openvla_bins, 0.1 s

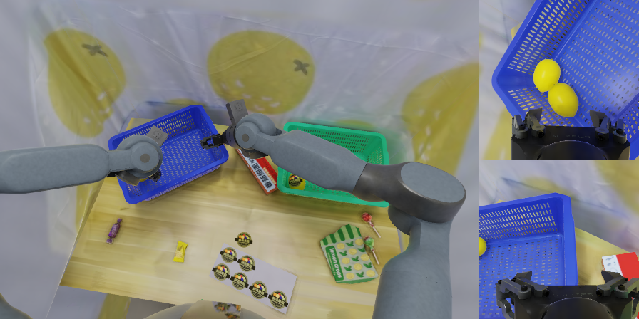R -81 -68 897, -41 -1 91, 87 -30 38, 103. L -312 32 844, -33 13 93, 82 53 21, 74. Camera 863, 0 -47 -88

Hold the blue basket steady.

127 128 129 128 128 128 255 127 128 129 128 127 129 181
